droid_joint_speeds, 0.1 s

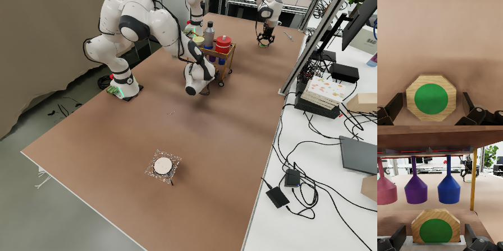R joints -11 44 31 -122 92 123 -162, 469 -113 90, -2 98 -17, 100 2 0, 87. L joints -7 48 15 -91 -15 136 -79, 691 609 5, 0 0 -100, 100 7 0, 88. Camera 825 -1088 780, -30 52 -80, 87 49 -1

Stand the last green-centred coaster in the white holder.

[0.00, 0.00, 0.00, 0.00, 0.02, 0.00, 0.00, 0.01, 0.00, -0.01, 0.00, -0.02, 0.00, 0.01, 0.00, 0.00]
